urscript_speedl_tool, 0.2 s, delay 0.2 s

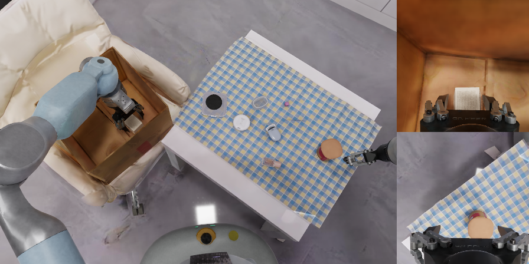R 474 925 202, -4 99 16, -96 1 -27, 103. L -221 1076 345, 15 98 -15, -70 0 -72, 63. Camera 1075, 0 96 28, 100 0 0

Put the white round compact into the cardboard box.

speedl(in_tool([0.000, 0.000, 0.000, 0.00, 0.00, 0.00]), a=5) # right
rq_move(0) # right
speedl(in_tool([0.022, 0.001, -0.161, 0.05, 0.02, -0.06]), a=5) # left
rq_move(97) # left
